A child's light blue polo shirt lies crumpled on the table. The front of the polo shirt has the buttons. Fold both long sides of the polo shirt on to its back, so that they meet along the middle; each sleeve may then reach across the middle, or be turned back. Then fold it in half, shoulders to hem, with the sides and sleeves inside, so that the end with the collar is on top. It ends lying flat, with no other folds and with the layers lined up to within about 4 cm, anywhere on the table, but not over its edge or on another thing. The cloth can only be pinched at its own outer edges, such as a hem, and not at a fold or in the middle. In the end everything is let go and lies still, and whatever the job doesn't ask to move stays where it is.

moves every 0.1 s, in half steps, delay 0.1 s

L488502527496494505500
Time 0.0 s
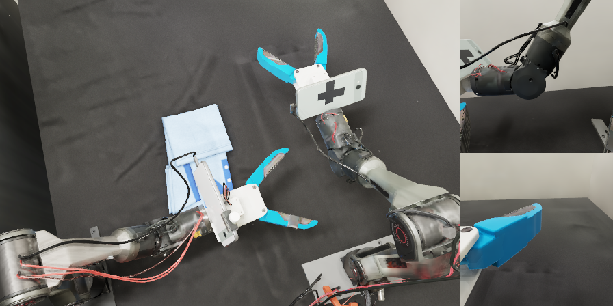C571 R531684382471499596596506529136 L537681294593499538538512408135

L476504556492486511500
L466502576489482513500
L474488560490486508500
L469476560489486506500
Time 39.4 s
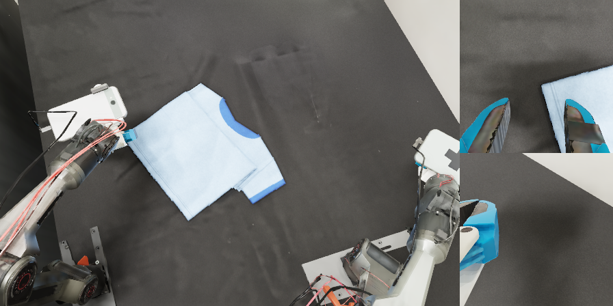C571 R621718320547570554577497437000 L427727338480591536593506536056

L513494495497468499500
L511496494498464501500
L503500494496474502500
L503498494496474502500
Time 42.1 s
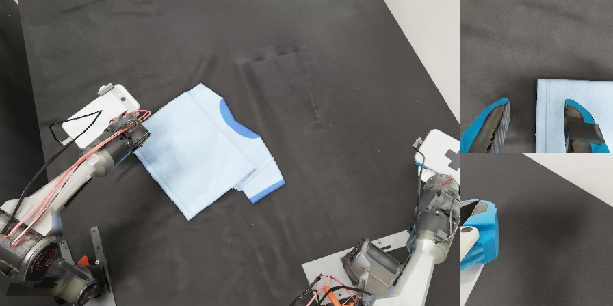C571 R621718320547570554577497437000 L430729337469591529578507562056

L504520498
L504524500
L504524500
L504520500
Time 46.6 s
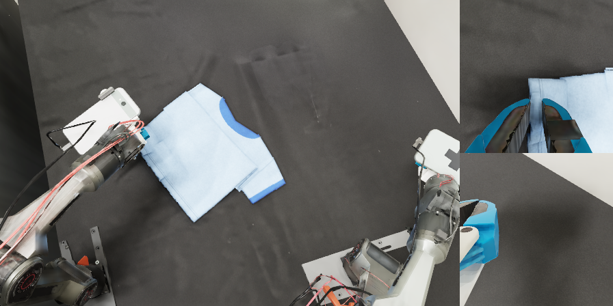C571 R621718320547570554577497437000 L439723336482590539583493555010

L598390478524526478500
L601390481527526478500
L604390481527526478500
L604390481529524477500
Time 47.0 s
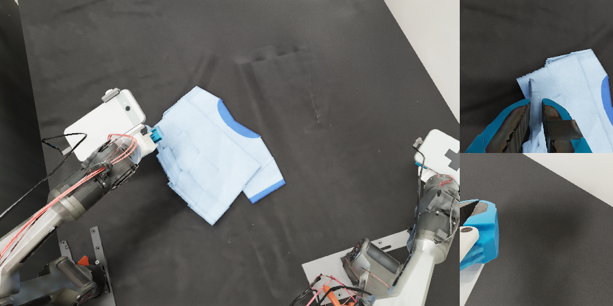C571 R621718320547570554577497437000 L454706332499585552588476540010

L601388485530524479500
L602384487529524477500
L607382487527524474500
L611382487522522470500
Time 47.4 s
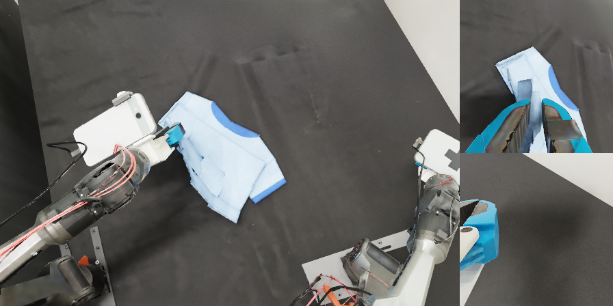C571 R621718320547570554577497437000 L469690329515576563590463524010

L616382486516522466500
L618382485513522465500
L620386482508524466500
L625394479507524467500
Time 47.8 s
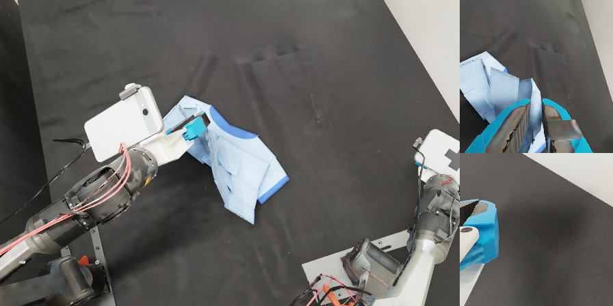C571 R621718320547570554577497437000 L485672328534566566584446510010

L627398478506526465500
L626396476506526465500
L626392476506526465500
L627390473506524465500
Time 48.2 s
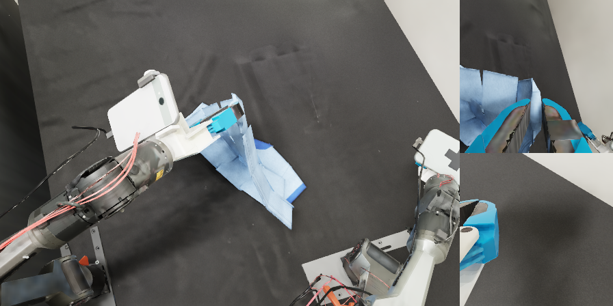C571 R621718320547570554577497437000 L503658325552558563574433499010

L625388474507524464500
L621384475509524463500
L616378475512524464500
L612370475514524463500
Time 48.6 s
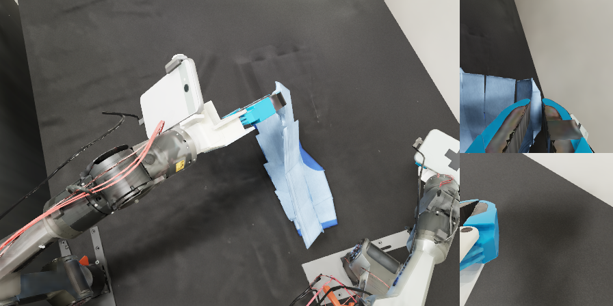C571 R621718320547570554577497437000 L521643323568546557561422489010

L606364476515524462500
L601360476517524461500
L599358473519522460500
L597356474518522458500
